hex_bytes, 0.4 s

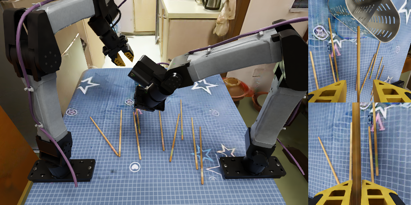R -45 439 491, -41 79 45, 91 40 12, 5. L -106 350 656, 47 88 12, 87 -48 14, 25. Camera 582, 0 65 76, 100 0 0

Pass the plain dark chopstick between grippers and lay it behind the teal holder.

A6B92D767830767519FFF7FD7E780D87C869805B90
